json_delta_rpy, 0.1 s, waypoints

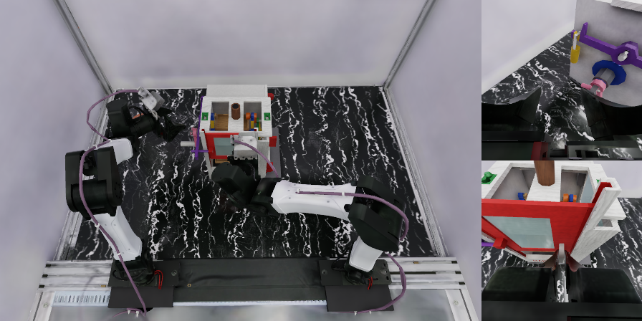R 296 9 183, 97 -2 -26, -1 -100 4, 10. L 473 245 151, 65 -74 -19, -76 -65 -4, 82. Camera -183 11 959, 52 1 -86, 0 -100 -1

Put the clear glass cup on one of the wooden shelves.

{"right": {"position": {"x": -5.0, "y": -5.0, "z": 25.0}, "rotation": {"roll": -1.0, "pitch": 0.3, "yaw": 0.1}, "grip": 0.00}, "left": {"position": {"x": 20.2, "y": 59.9, "z": 10.0}, "rotation": {"roll": 2.3, "pitch": -5.7, "yaw": 13.0}}}
